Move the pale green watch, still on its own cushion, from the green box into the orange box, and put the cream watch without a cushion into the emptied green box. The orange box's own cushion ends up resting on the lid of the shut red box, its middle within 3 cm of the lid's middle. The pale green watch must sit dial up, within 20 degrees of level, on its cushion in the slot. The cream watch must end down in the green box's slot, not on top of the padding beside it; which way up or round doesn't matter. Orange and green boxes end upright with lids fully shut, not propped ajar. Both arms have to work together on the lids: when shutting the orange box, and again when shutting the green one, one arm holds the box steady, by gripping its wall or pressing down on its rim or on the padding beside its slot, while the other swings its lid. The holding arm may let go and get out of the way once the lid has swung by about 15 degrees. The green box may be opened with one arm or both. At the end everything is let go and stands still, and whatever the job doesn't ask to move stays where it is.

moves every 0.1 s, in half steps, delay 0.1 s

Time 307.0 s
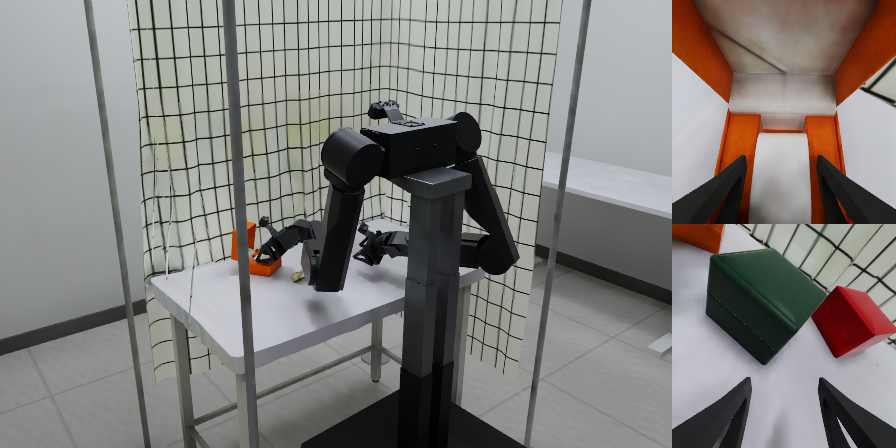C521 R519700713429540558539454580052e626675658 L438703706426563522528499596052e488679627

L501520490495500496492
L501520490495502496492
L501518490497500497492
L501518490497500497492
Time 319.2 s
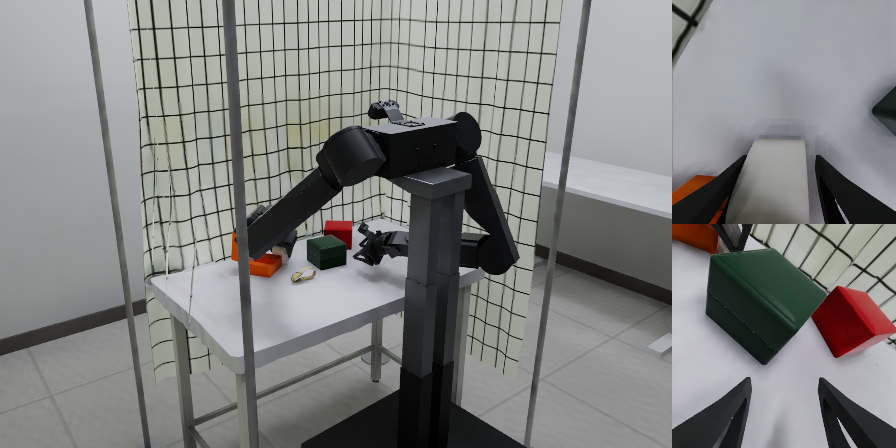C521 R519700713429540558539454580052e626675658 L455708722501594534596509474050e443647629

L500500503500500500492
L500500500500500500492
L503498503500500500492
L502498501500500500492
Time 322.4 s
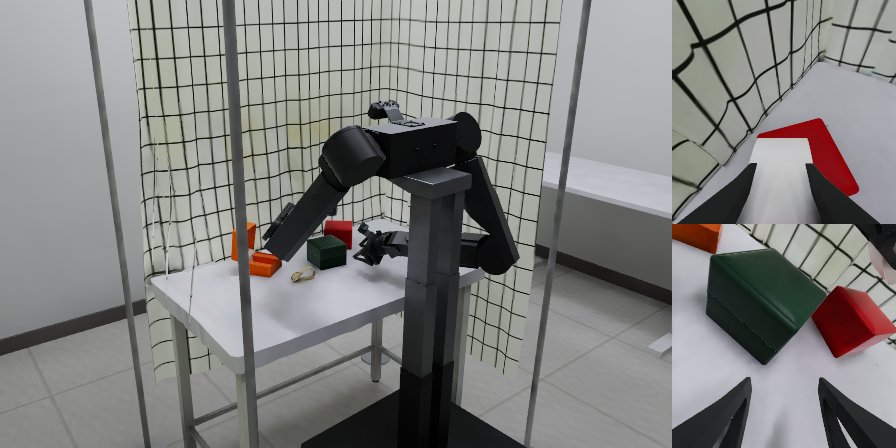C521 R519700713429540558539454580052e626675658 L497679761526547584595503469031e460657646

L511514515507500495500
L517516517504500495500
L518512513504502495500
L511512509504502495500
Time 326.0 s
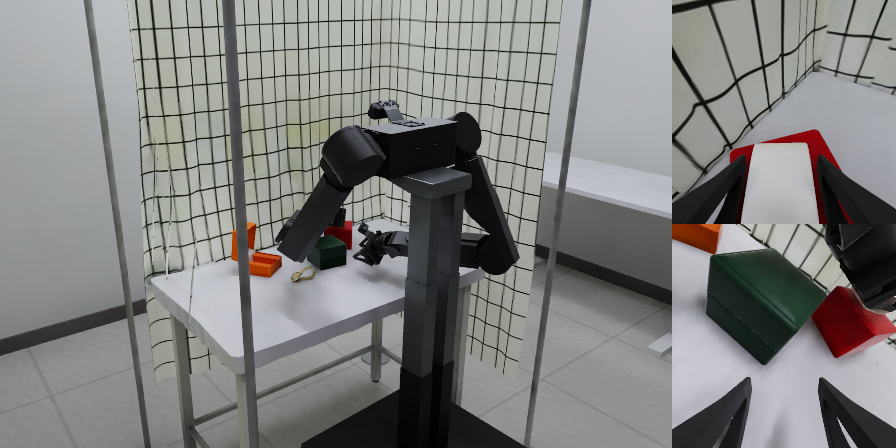C521 R519700713429540558539454580052e626675658 L502688767529536588595499469056e467660651

L514502502
L510502501
L495490503
L480478504502498501500
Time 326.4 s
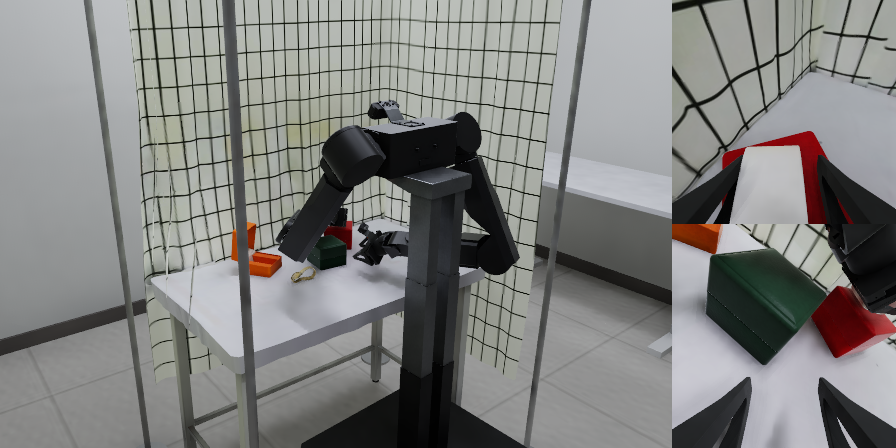C521 R519700713429540558539454580052e626675658 L504689767530537588595499468056e468660651

L485458505
L493446502
L500440503506502500495
L499452502504502498495
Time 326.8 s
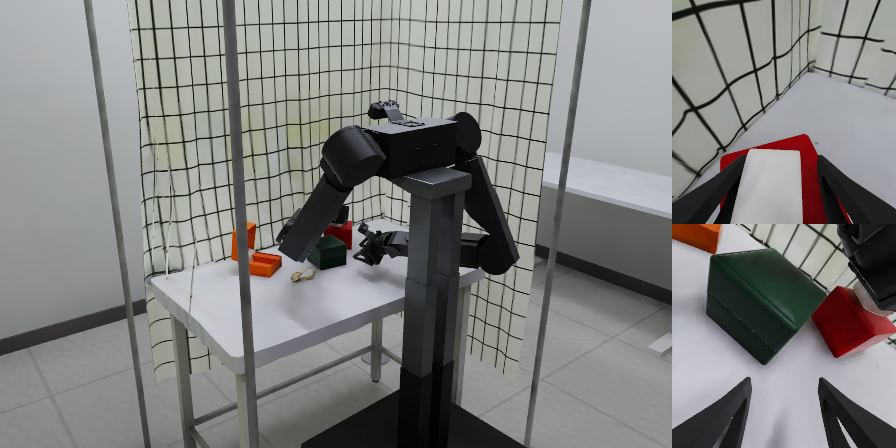C521 R519700713429540558539454580052e626675658 L506684767531538587594499467055e468660651

L490468502503500500492
L485478502504498501492
L483482504504498501492
L485484502503498500492
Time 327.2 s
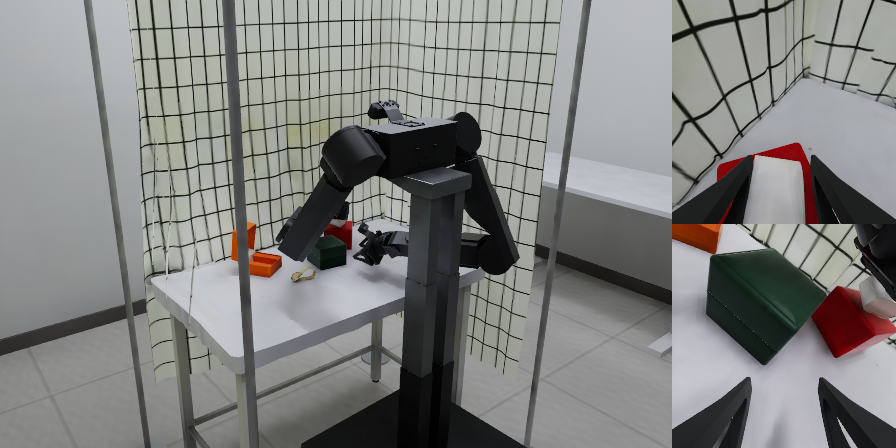C521 R519700713429540558539454580052e626675658 L507682767532538587594499466043e467659651

L485484502502498501492
L483484501503498503492
L486486501504500501492
L487494499502500501492
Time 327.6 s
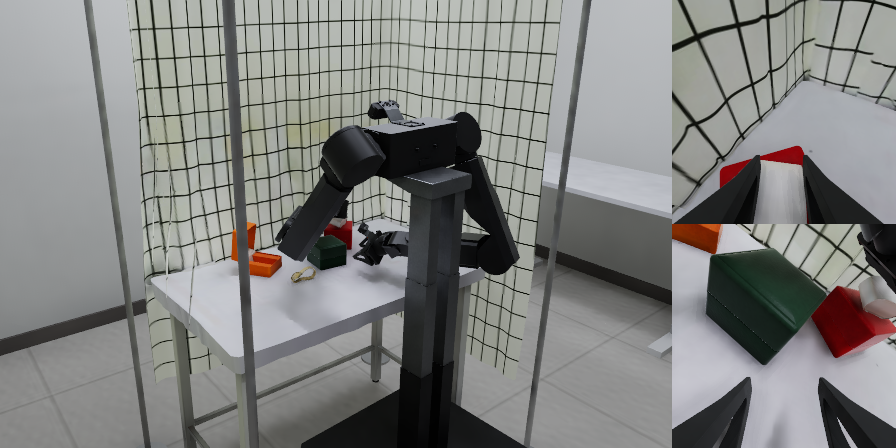C521 R519700713429540558539454580052e626675658 L506680767531536588594499467030e467659651

L489502498499498502492
L496502499500500500492
L500500500500500500492
L497502500498500499492
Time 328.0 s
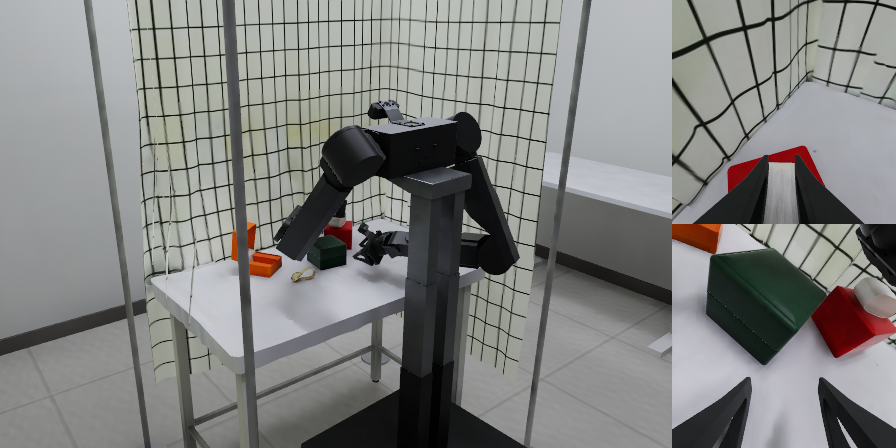C521 R519700713429540558539454580052e626675658 L505680767531536588594499467016e466659651

L500500500500500500493
L497500500500500500494
L500500500500500500495
L497502500499500502495
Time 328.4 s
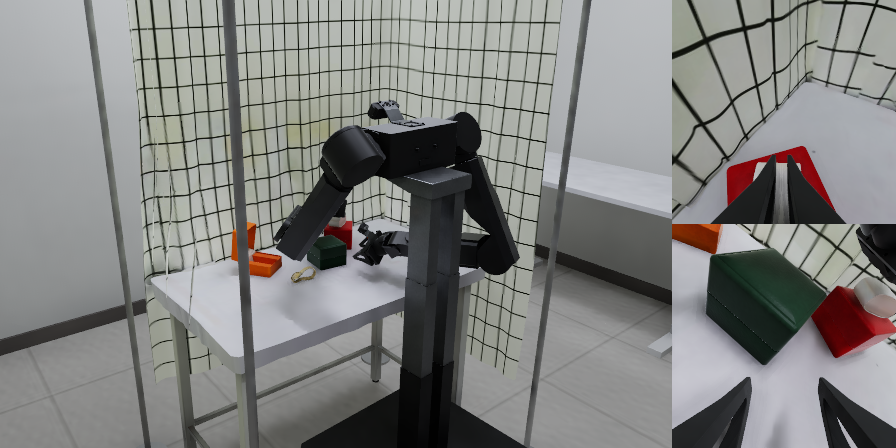C521 R519700713429540558539454580052e626675658 L505680767531536588594499467005e466659651

L500500500500500500495
hold
hold
hold
L500502500500500500506
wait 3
L502500494e502506494
L510498482500502494500e510520479
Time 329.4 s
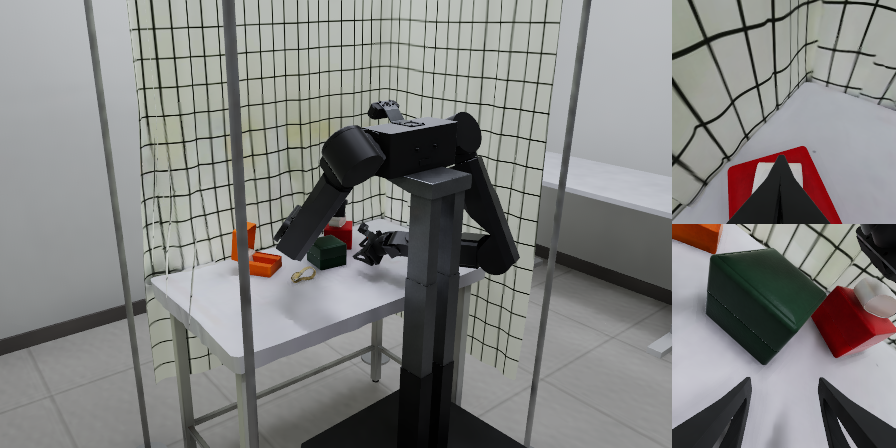C521 R519700713429540558539454580052e626675658 L505680767531536588594500467000e467660649

L517494462502504486500e524540457
L520498438502504483500e539562431
L509496420502502483500e551570411
L491488407506498484500e559570395
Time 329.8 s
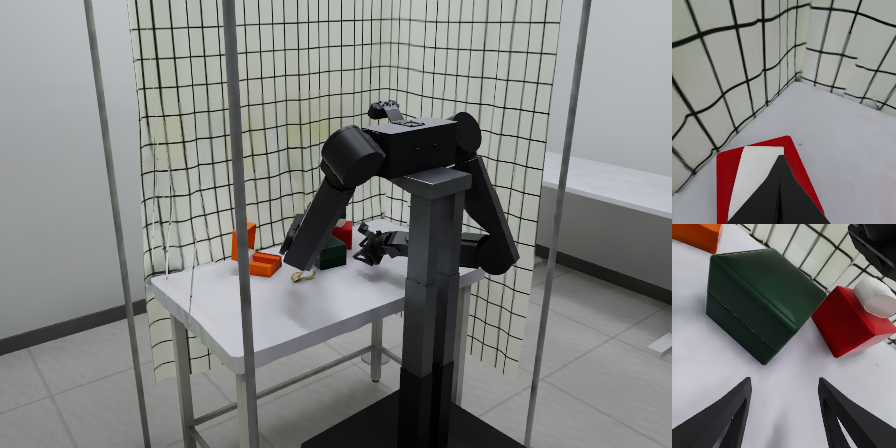C521 R519700713429540558539454580052e626675658 L507679755537533587593490464000e475670636

L473490394506494490500e568566385
L459502380502490494500e579558375
L447510369500488500500e585546372
L442516362496484507500e585532375
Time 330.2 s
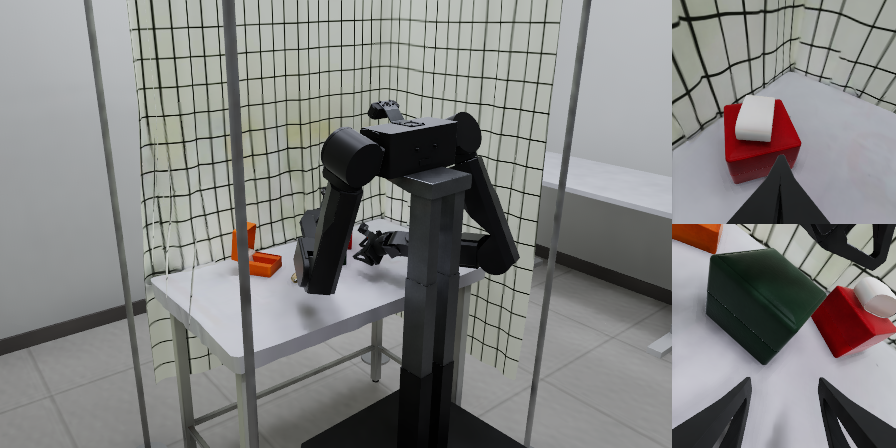C521 R519700713429540558539454580052e626675658 L500681733535532588594488467000e487680616

L441522361491482513500e581518380
L452524366488486516500e575506393
L461520384488486516500e563498412
L471512408490488512500e549496434
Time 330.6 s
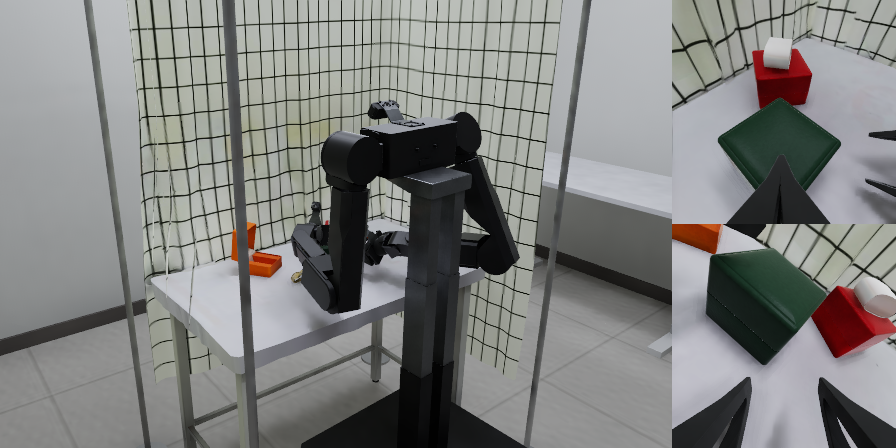C521 R519700713429540558539454580052e626675658 L489688707521543588598496478000e501683596

L486506443493494508500e530496460
L494498479e513498485
L501498496
L504498498
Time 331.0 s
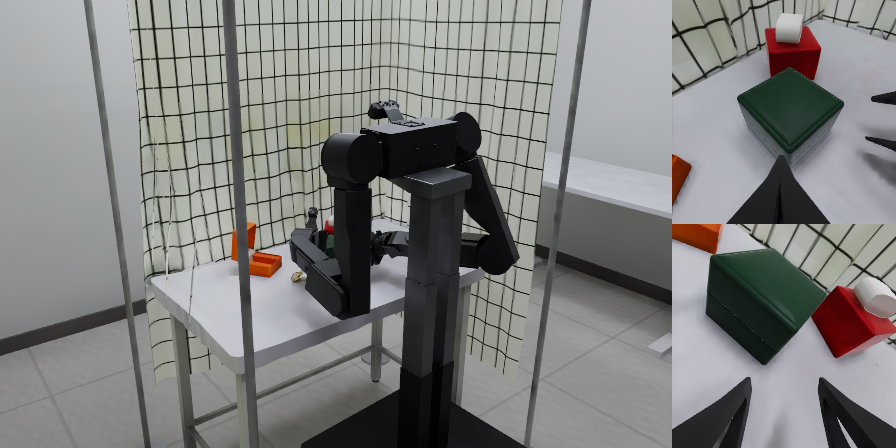C521 R519700713429540558539454580052e626675658 L487688700518546587598499481000e506682589

L504500498
L504500498
L503500497
L504500498
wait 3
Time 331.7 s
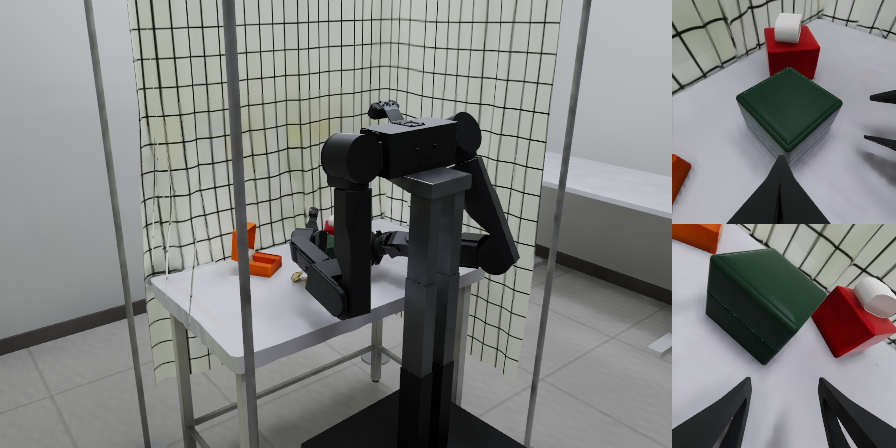C521 R519700712429540558539454580052e625676659 L487688700517546587598500481000e506682589

hold
R477504499 L503530500
R457510497499500502500 L503560500
R461512496 L504558495495502493500
R458504503 L503550503495502493500
R461506506 L498542514
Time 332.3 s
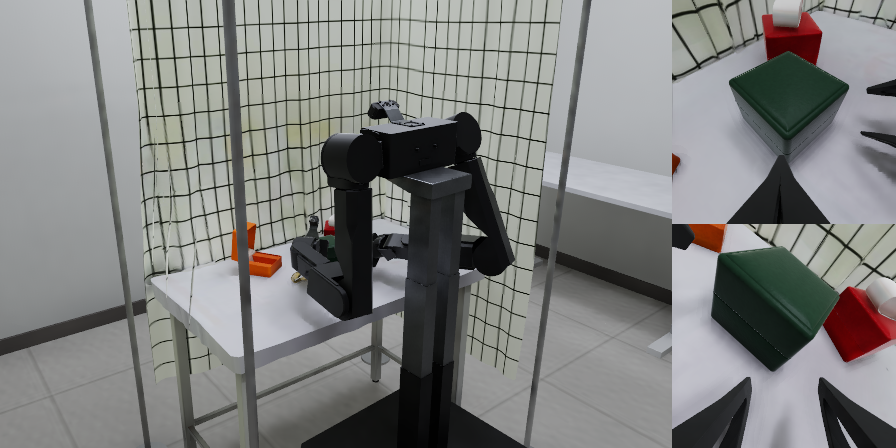C521 R515702712429541557538454580052e622677659 L487695700518545588598500481000e507682589

R461508511 L496538523
R466504518 L495518536
R474504520 L496502544
R476504519 L502500544
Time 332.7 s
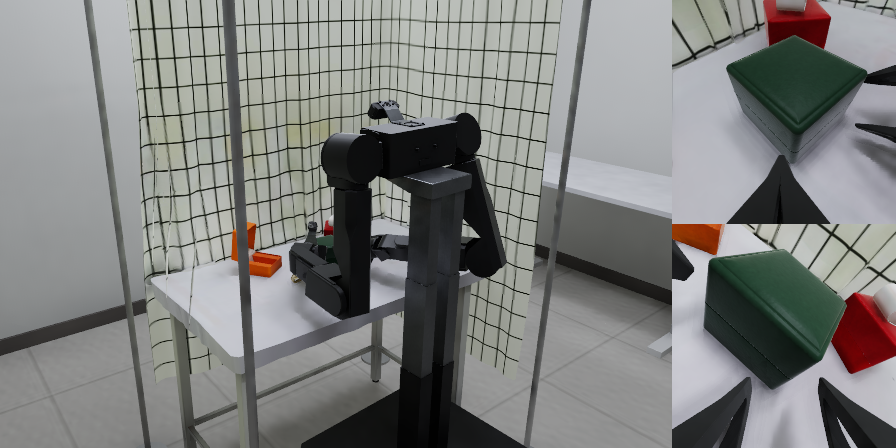C521 R510704715429540557538453580052e618679662 L485701703517547586598500481000e505682591

R478502510 L514502533
R477500502e481508513 L517500523
R477498493e482506508 L520498517503500497500
R473496485 L522498514
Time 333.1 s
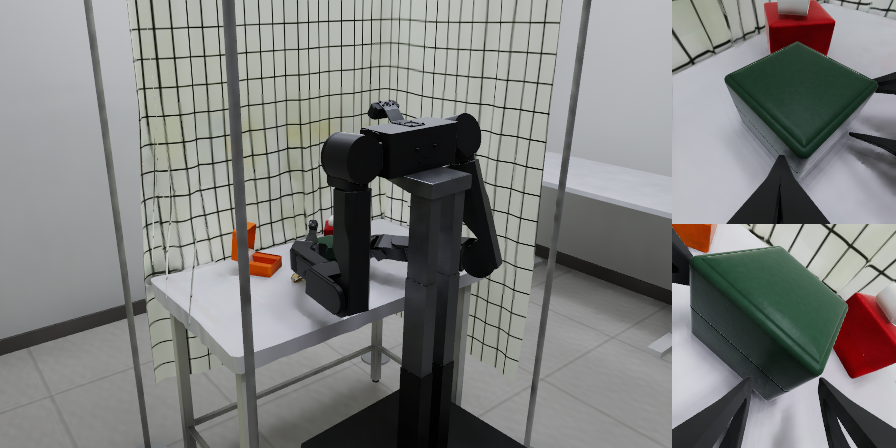C521 R508704716429541558539454580052e616680664 L486701707517547587598500481000e505683594

R482498490 L521498513
R482498493 L523500510
R481494491 L521498510
R482492493 L518494510
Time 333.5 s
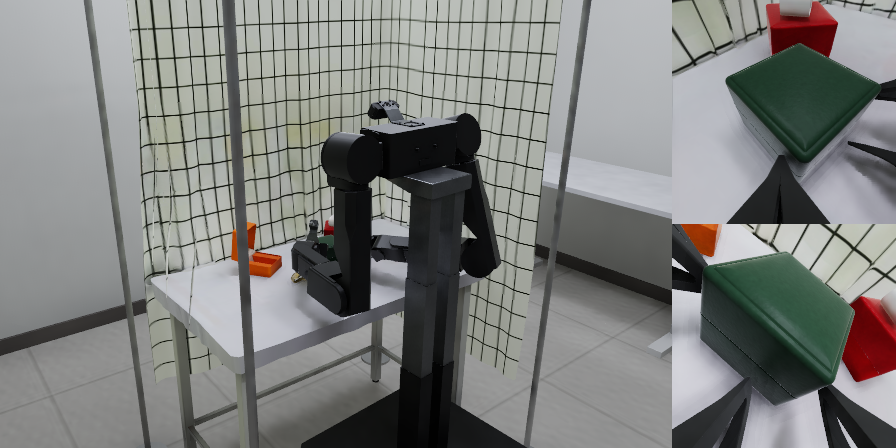C521 R507705716430541558539454580052e615680664 L486701707516547587598500482000e506683594

R481484494e491504513 L516488512
R480478496499498504500e491504516 L514482515
R479472497502496507500 L510474516505502497500
R481468497500496506500 L507468519507502498500
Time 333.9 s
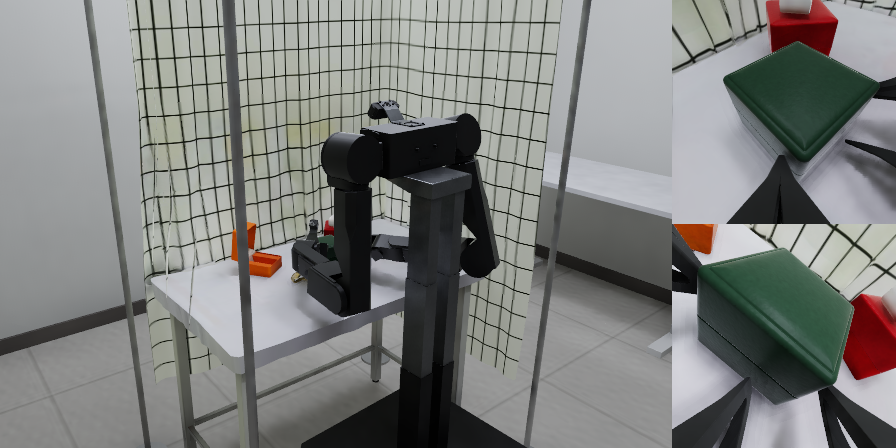C521 R507704716431543559540454580052e614681665 L486701707516548586598499482000e506683595

R482464500500496506500 L504466522507502498500
R480460504502496507500 L502460525507502498500
R483460507503496505500 L502460525506502500500
R485460511 L503460527507502498500
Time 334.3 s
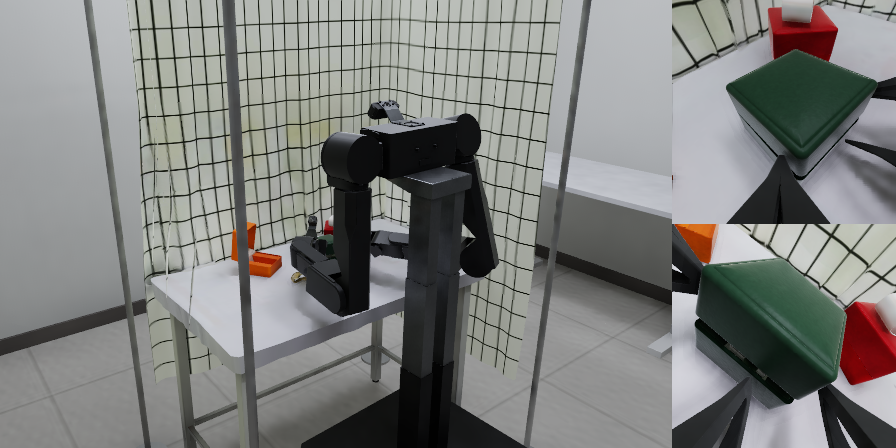C521 R506700717431543558539454580052e614681667 L485697708516548586598499482000e505683596

R488464511 L502462525507502498500
R487466512 L500464524
R488468511500500503500 L500466521504500498500
R490470512 L499468520e484500515
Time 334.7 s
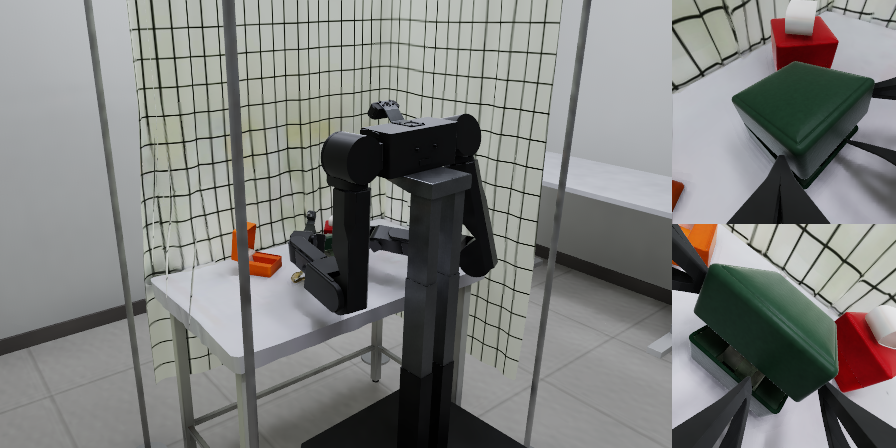C521 R505697718430543558538454580052e613681668 L484694709517549586598499482000e504683598

R491474511 L503472518e487500512
R492482506e497502516 L505482512503504503500
R495488503 L506490508
R493488502 L505490510
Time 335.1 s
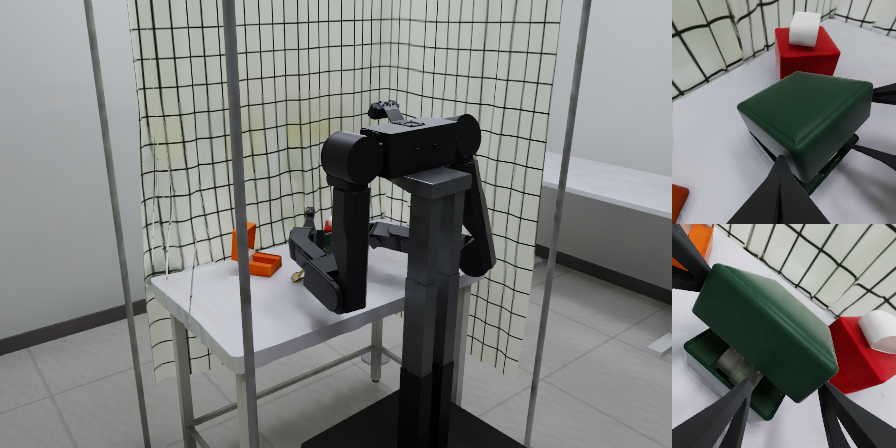C521 R505695719430542558539454580052e613681670 L484691710516547587599498483000e503683599

R492488501 L503490508
R492488501 L503490508
R493490499 L505492507
R494494498 L505496504
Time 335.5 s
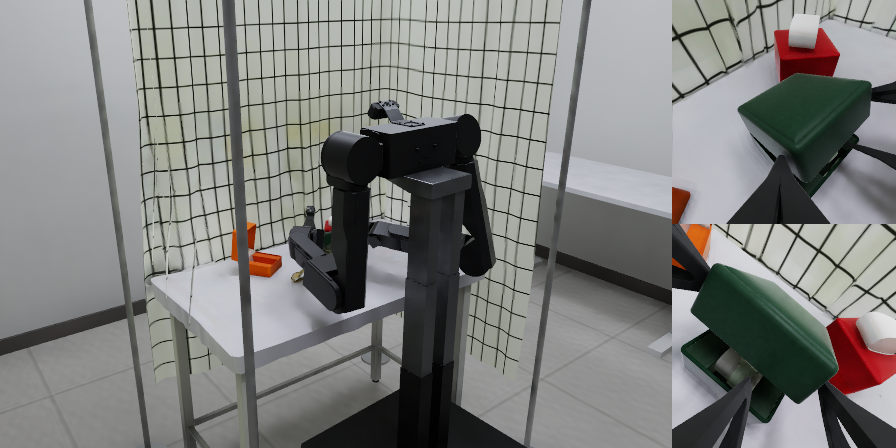C521 R505694720430542558540454580052e613681671 L484691711516547587598499482000e502683599

R495496496 L505498504
R495496496 L504498501
R495496496 L504498501
R495496496 L504500501
R495498496 L504500501
R495498496 L504500501
R497498497
R497498497
R497498497
R497498497
R497498497
R497498497
R497498497
R497498497
R497498497
R500500506500498500505 L491502498
R504502514500498500505 L480504493
R507500522503500500506 L474506490
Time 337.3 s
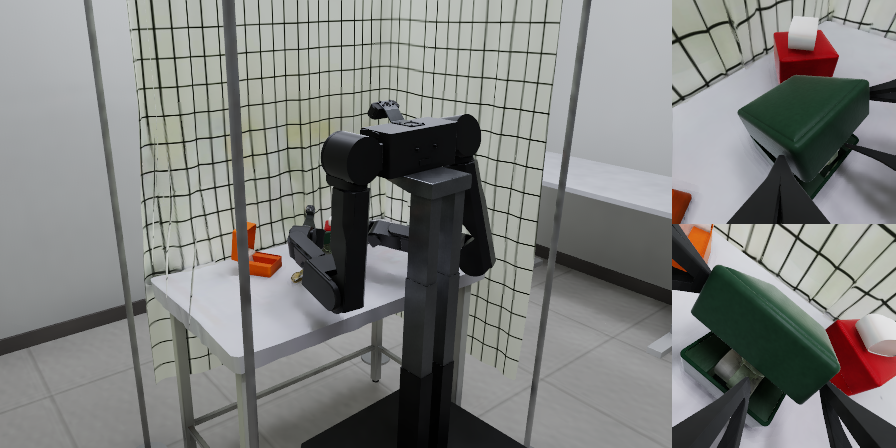C521 R504694720429541557539455581057e613681672 L484689711518546587598499481000e501683599

R513502527 L467510490
R514496533503504500500 L468514488
R513486540506504502500 L468514488496494502500
R510474546509506505500 L474514490496494502500
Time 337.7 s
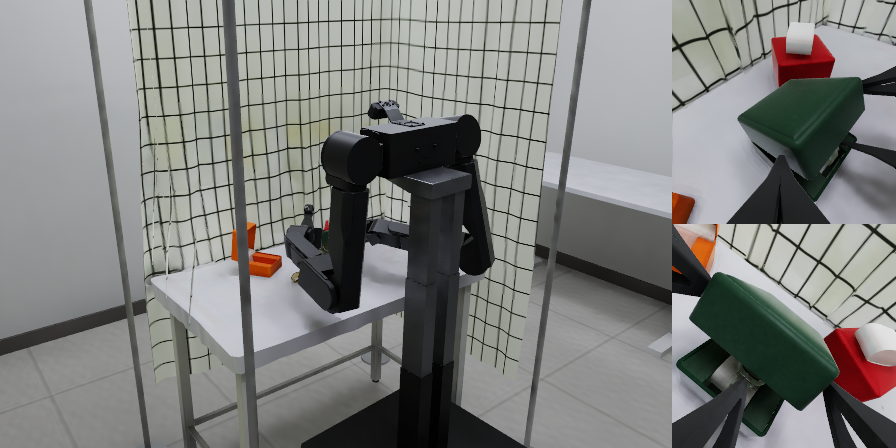C521 R502690722426537556538455581060e612682675 L483689711519545587598499479000e499683599

R509470548509506505500 L475514492496496502500
R504468551510506506500 L477514490494496500500
R501466557512508508500 L474514490494494500500
R498474560510508506500 L480508493
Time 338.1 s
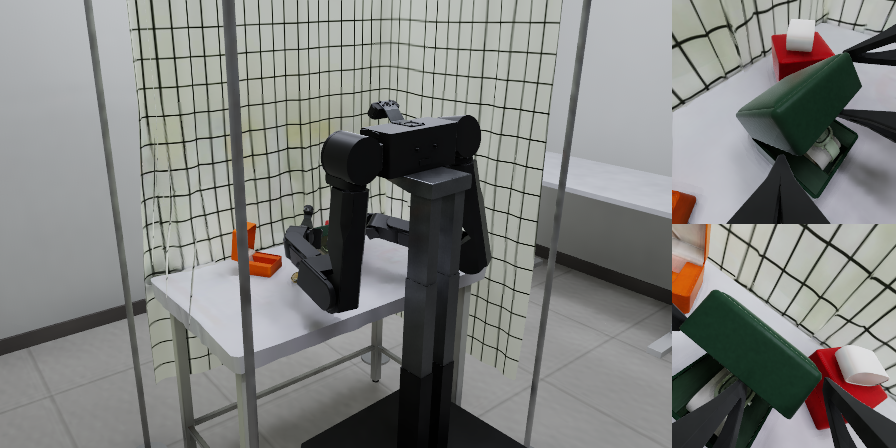C521 R499682728423528557541453578060e610682680 L481690710519546587598499479000e499683599

R496480563509508505500 L488506495
R495492567504508501500 L494504498500498500514
R493502569501508496500 L496502499500498500507
R499510562500508494500 L498502499498500499540
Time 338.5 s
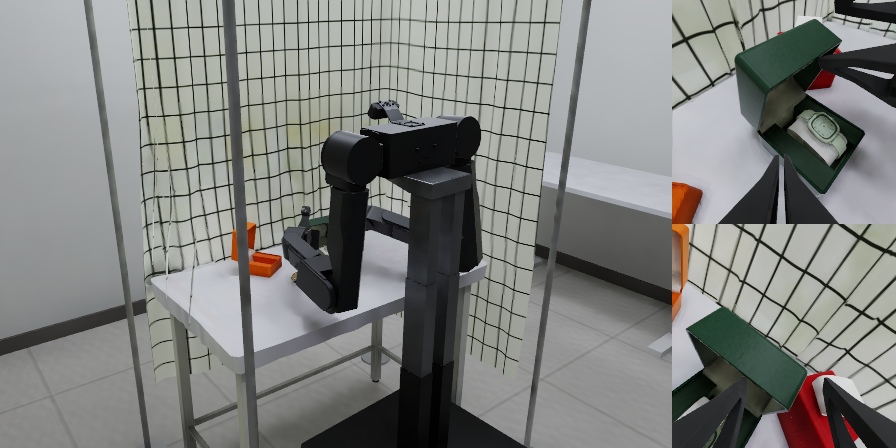C521 R494676736422523558543453577060e605683685 L480691710518546587598499480014e498683598

R501514557500508494500 L500502500500500500539
R515522537500508494500 L500500500500500500540
R524522521500508494500 L500500500500500500528
R546524495497508495500 L500500500500500500516
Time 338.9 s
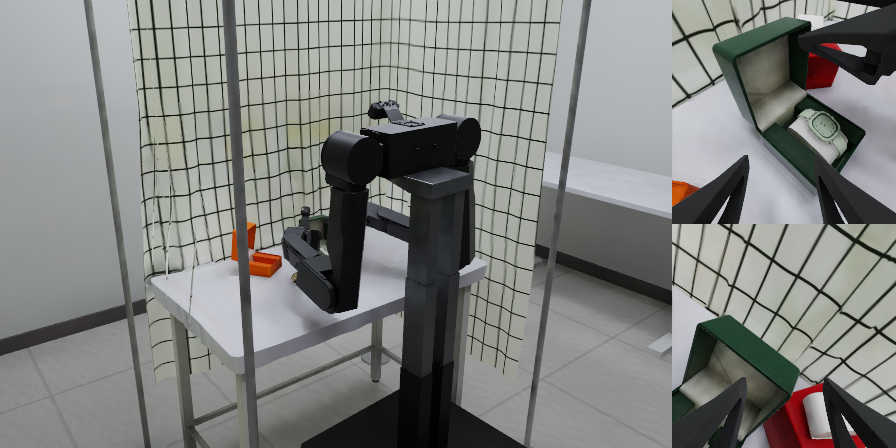C521 R492676739422522559544452576060e604682687 L480691710518546587598499480062e498683598

R562520474497506495500 L500500500500500500506
R557522478497506495500
R558520485490506499487
R567520481482504503487
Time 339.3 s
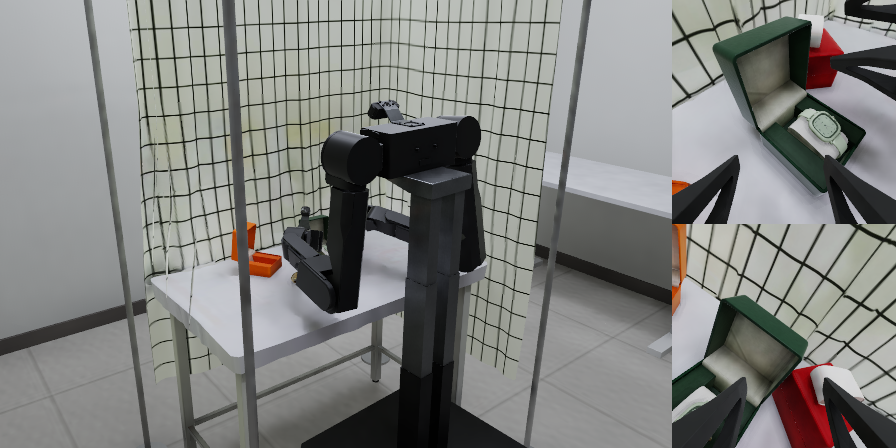C521 R499679732422525557544456579054e611682682 L480691710518546587598499480067e498683598

R562514493486504501493
R571530495480506499485
R575528493470506503485
R565516504483508501492
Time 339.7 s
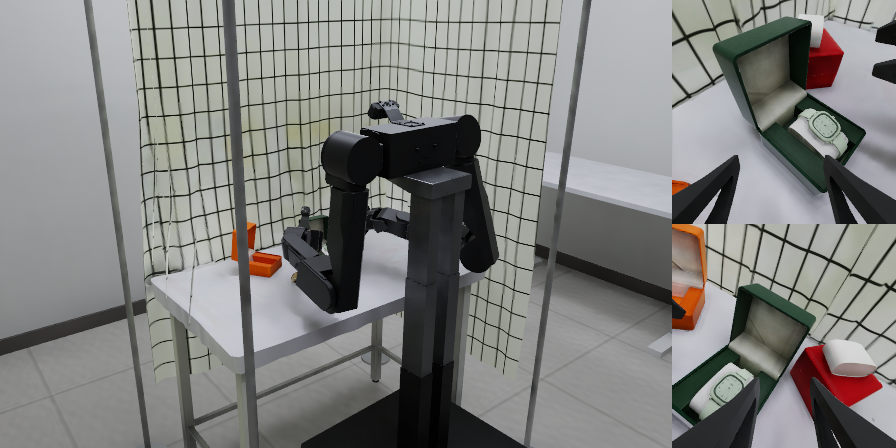C521 R509680727419530551545474586031e619679677 L480691710518546587598499480067e498683598

R567526500484508497485
R562524498479506500484
R565520501483506498492
R551522505491506495500
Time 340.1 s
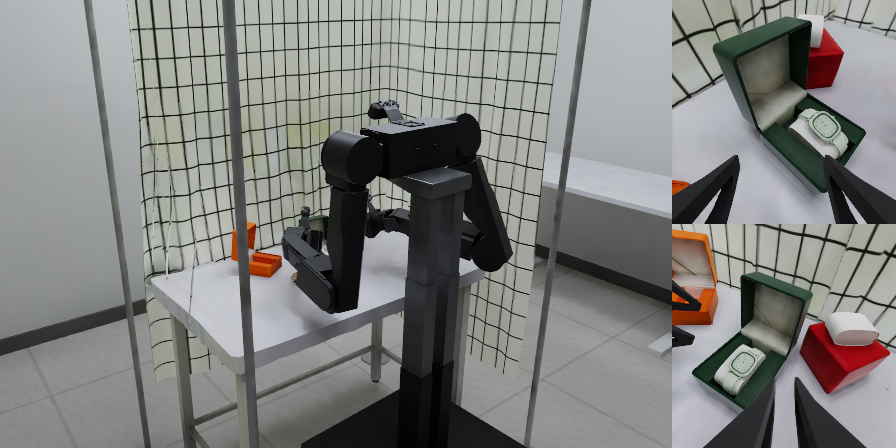C521 R517683723419535547546488588014e627676673 L480691710518546587598499480067e498683598

R542516507493506496485
R542516507490506496485
R546520508491506495500
R542520507491506495500
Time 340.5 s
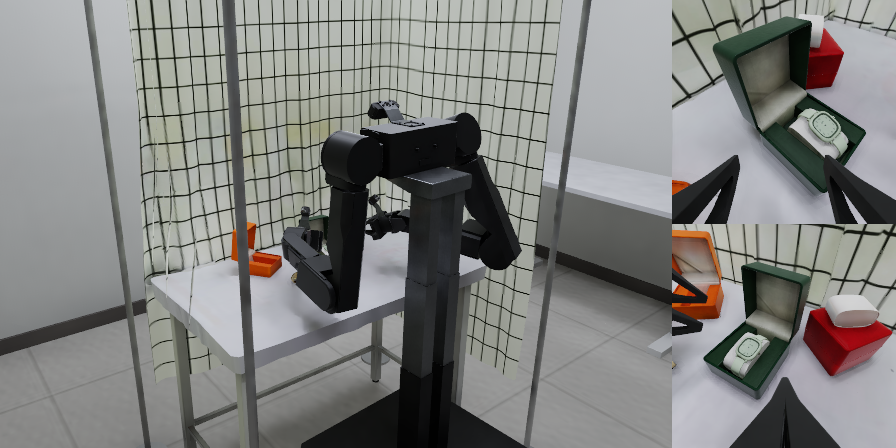C521 R521684721418537544546495589000e632674671 L480691710518546587598499480067e498683598

R536516510494506495500
R536514510494506495500
R536516510494506495500
R536516510495506493500
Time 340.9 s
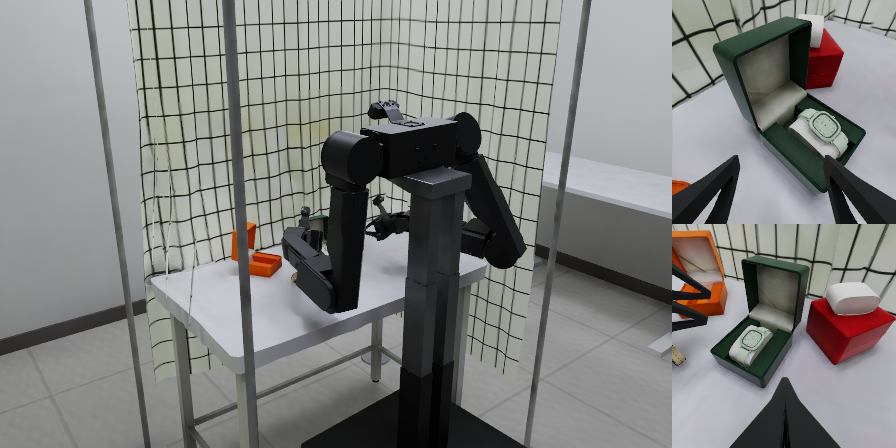C521 R524685720418538543546500589000e635672669 L480691710518546587598499480067e498683598

R533518510497506495500
R526514512500506494500
R525514514501506493500
R521512516501506493500
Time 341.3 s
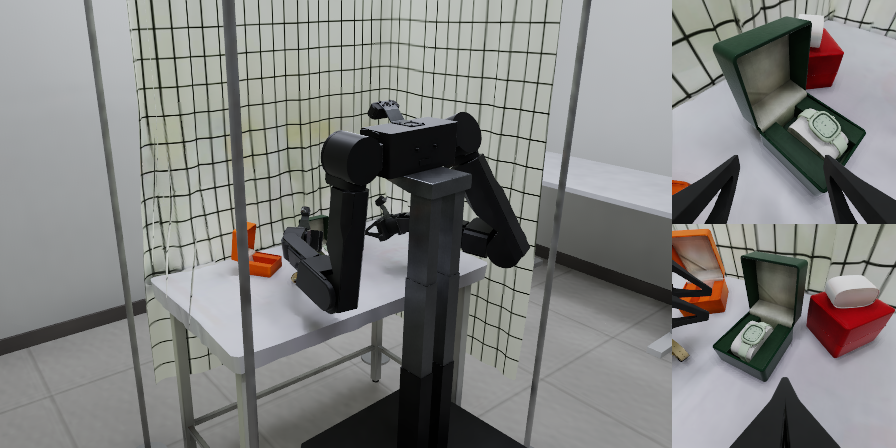C521 R526685720418539542546502589000e636671669 L480691710518546587598499480067e498683598

R521512516501506493500
R521512516500504494500
R521512516501504496500
R518512510501504496500
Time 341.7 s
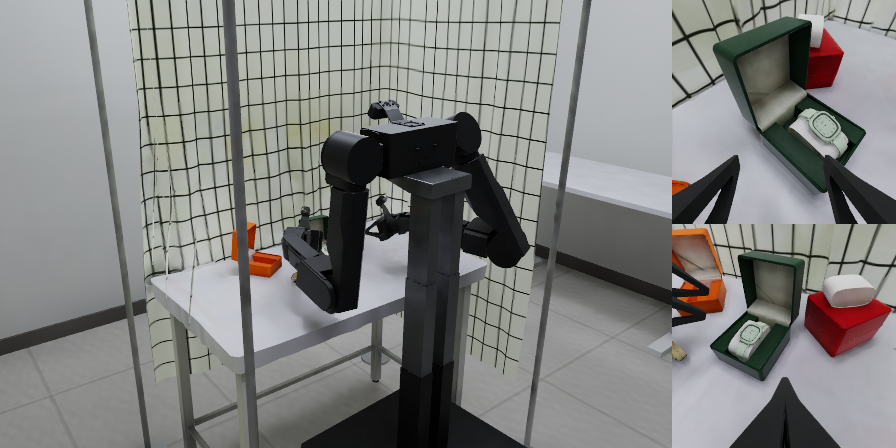C521 R527686721419540543548501588000e637671668 L480691710518546587598499480067e498683598

R510512504
R505506504
R502502504
hold
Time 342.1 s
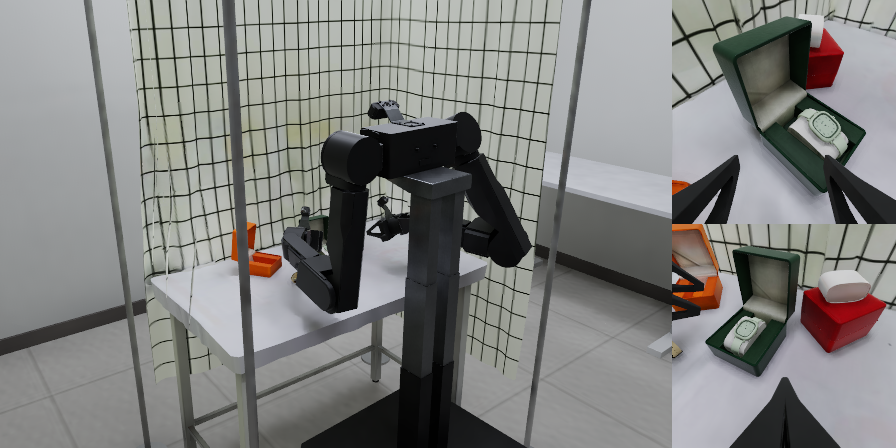C521 R528686721419540544548501588000e637671668 L480691710518546587598499480067e498683598

Le500500500
L500500506499498502500e497500503
L501502511496494502500e495500506
L504502520494492500500e491500511
L512500526494494500500e487500515
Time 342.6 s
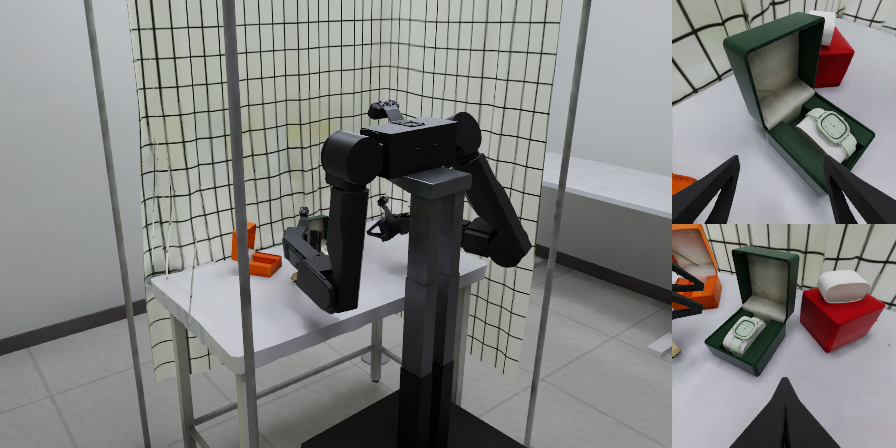C521 R528686721420540544548500588000e637671668 L479692711513549586599497487067e498683599

L511500530495492503500e486500519
L512500532493490505500e484498521
L519498533492488503500e483498522
L521496534492488503500e481498525
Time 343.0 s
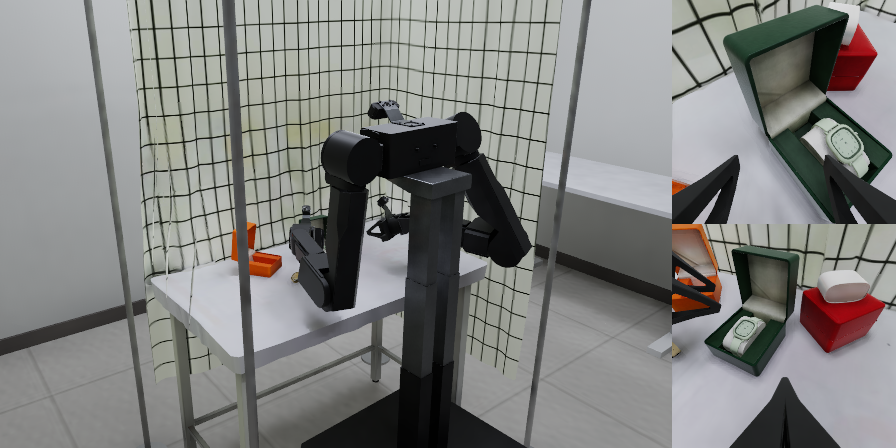C521 R528686721420540544548500588000e637671668 L479694717503555584600498498067e495682602

L522492532493488502500e482498527
L520492528493484505500e482496527
L526492525493484505500e484496528
L534488522495486503500e482496530
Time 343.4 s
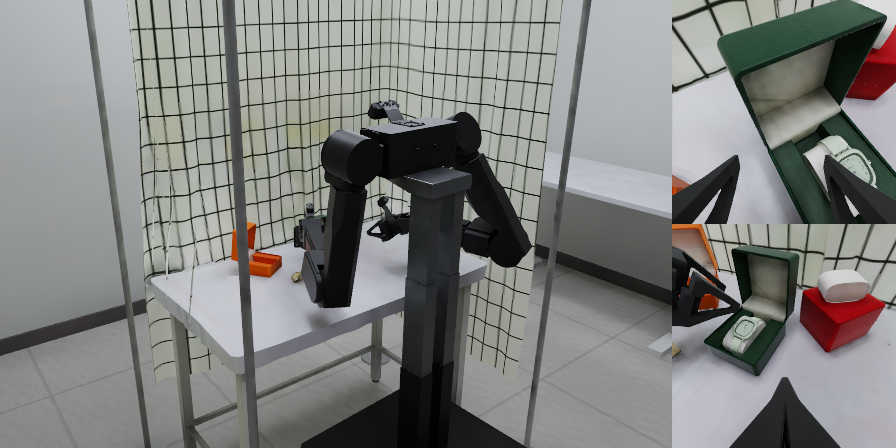C521 R528686721420540544548500588000e637671668 L481695722490561578599500513067e492682608

L531484519497484503500e482496530
L535482515497484503500e482494530
L535484509497484503500e485494529
L537484506502486501500e486494528
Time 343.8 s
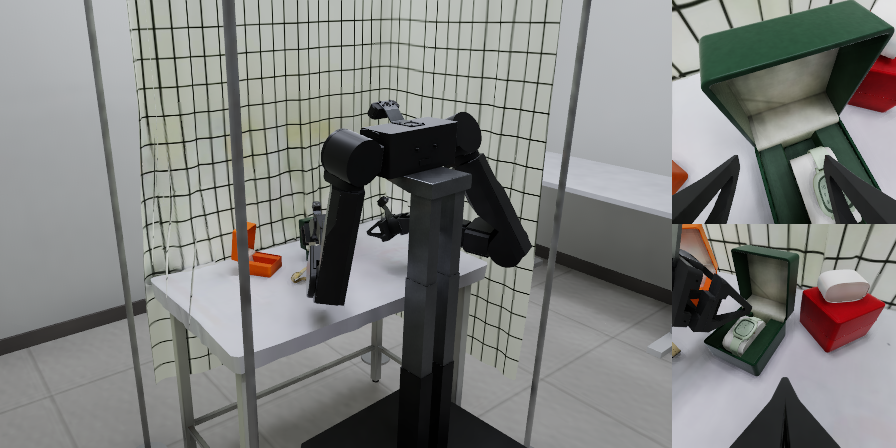C521 R528686721420540544548500588000e637671668 L485695723475565572595502531067e488681614

L534484500502486501500e488494526
L535484496502488501500e488494526
L532482496503488500500e488494526
L532484493503488500500e489494525
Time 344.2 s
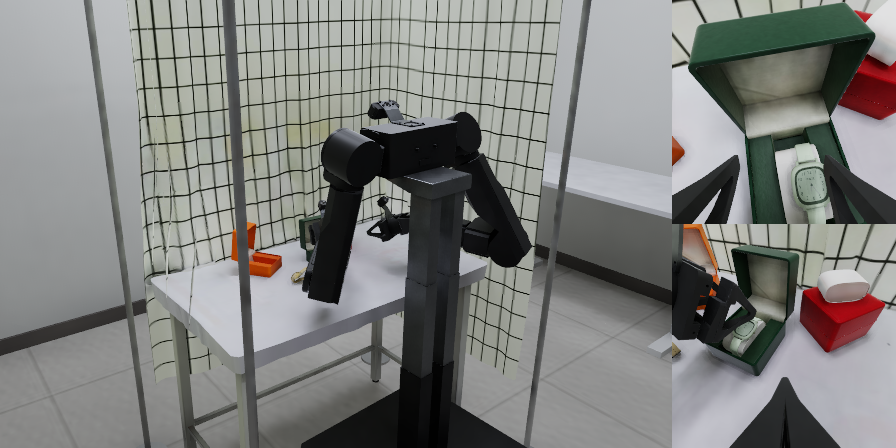C521 R528686721420540544548500588000e637671668 L490693721466565567590502544067e486680618

L528486492503490500500e492494522
L529488494504494498500e491494519
L525488493504494498500e494496516
L521488494503496500500e495496515
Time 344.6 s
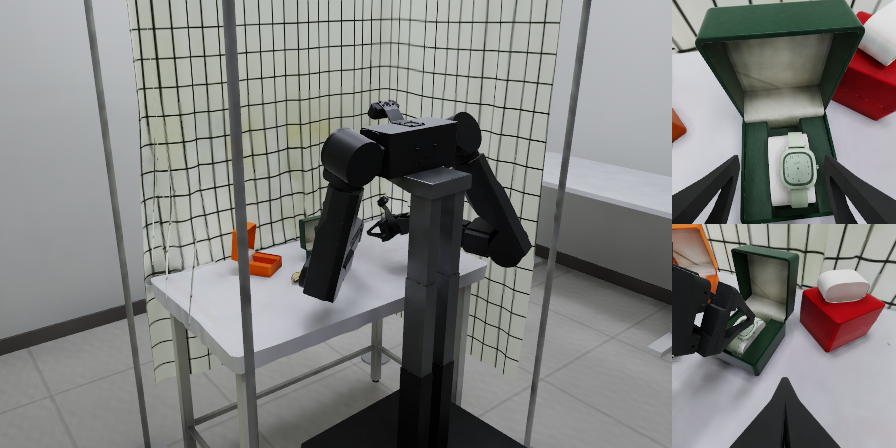C521 R528686721420540544548500588000e637671668 L493693719462565565586501550067e485679621

L517488496503498500500e496496510
L513488501e496498507
L509488502e499498504
L506490502
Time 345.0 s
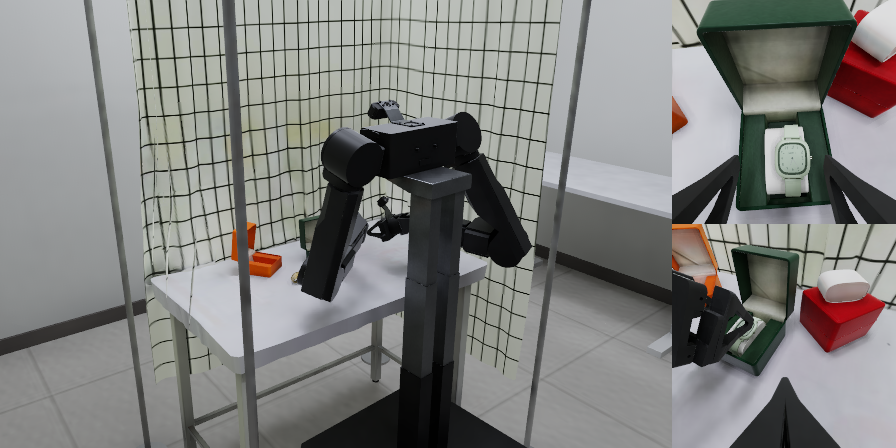C521 R528686721420540544548500588000e637671668 L494693718461566564586501552067e485679623

L506490502
L506490502
L506490502
L506492502
L503496500
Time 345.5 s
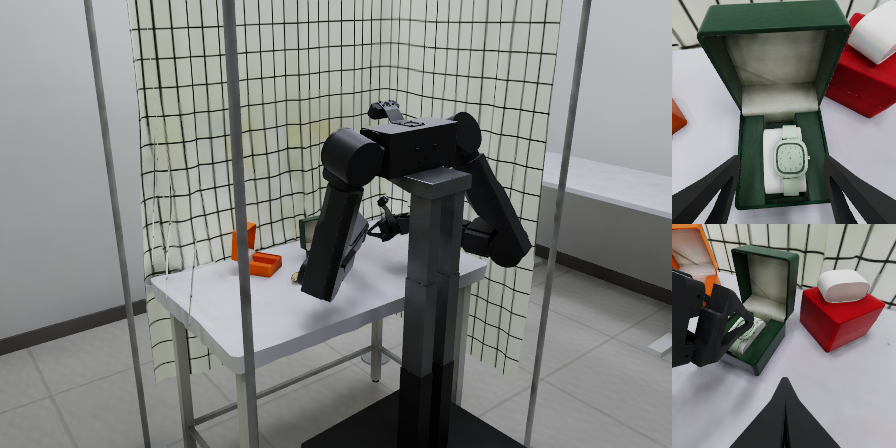C521 R528686721420540544548500588000e637671668 L495692718461565565586500551067e484679623

hold
hold
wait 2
L495520506498498499500
L489540509
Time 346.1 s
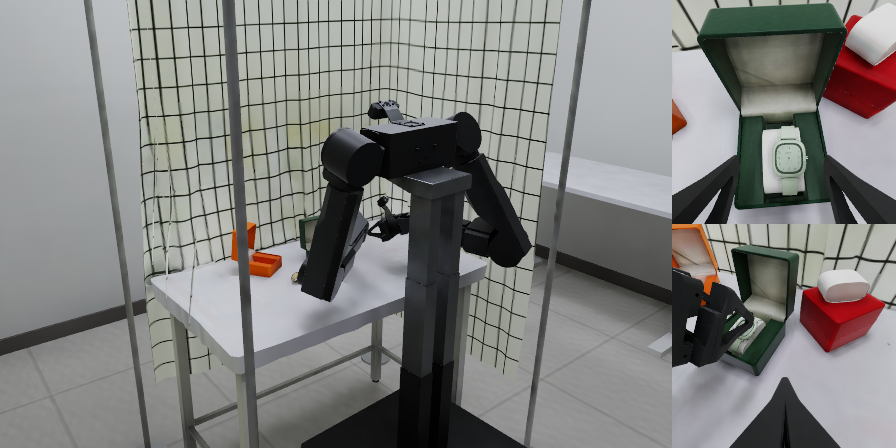C521 R528686721420540544548500588000e637671668 L495692719461564567586499551067e484679623

L486556509
L488558508494496498500
L490552505494496498500
L499546502
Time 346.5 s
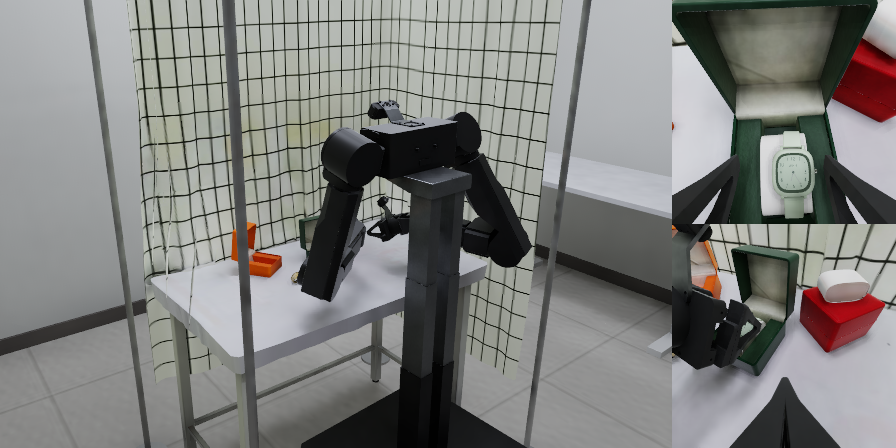C521 R528686721420540544548500588000e637671668 L491700721460564566586501552067e485679622

L508538499
L513534498
L511524499
L510518498
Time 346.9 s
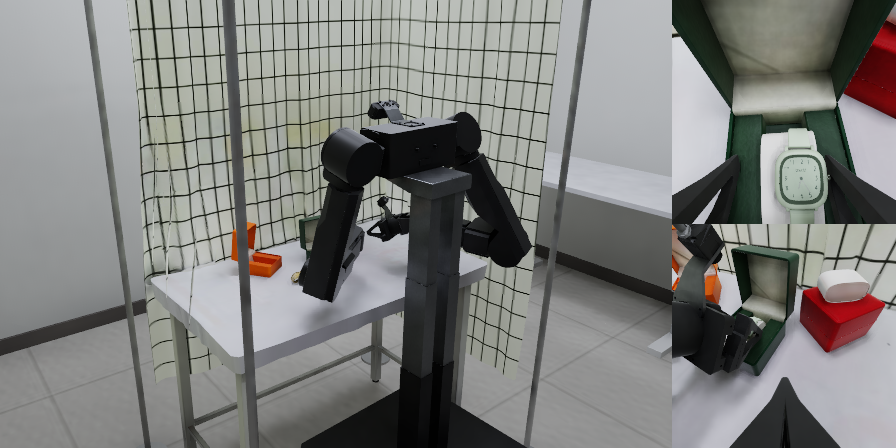C521 R528686721420540544548500588000e637671668 L491703721460564566586501552067e485679622

L510516498495500496495
L510516498495500496495
L510514498497500497492
L507514498497498497492
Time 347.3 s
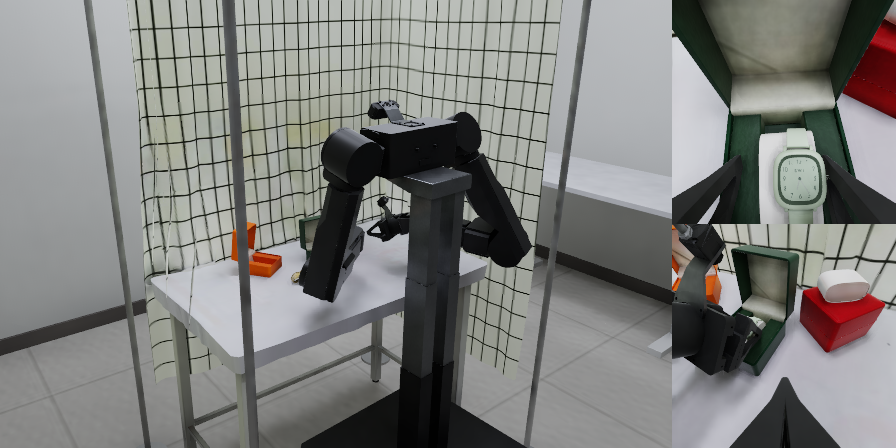C521 R528686721420540544548500588000e637671668 L492703722460564566586501551060e486679622

L505514497497498497492
L504514495497500497492
L501514493497500497492
L502512494496500499492
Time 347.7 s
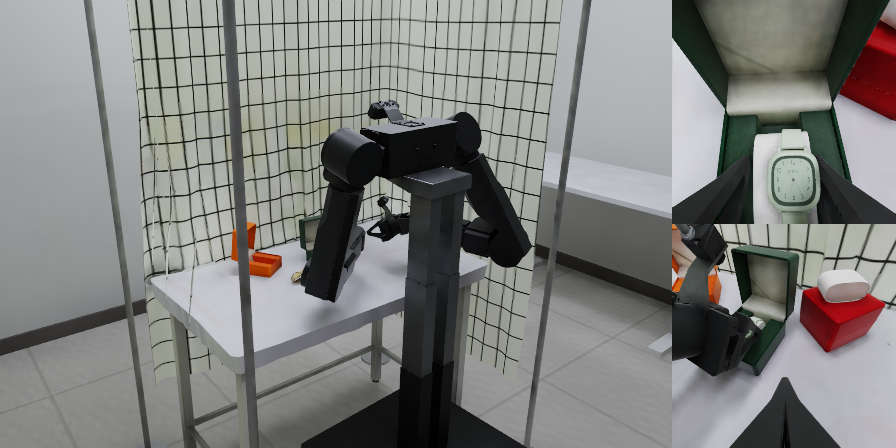C521 R528686721420540544548500588000e637671668 L492703722460564566585499552047e487679622

L504512493496500499492
L502512494497500500492
L504512495497502500492
L507512495497502500492
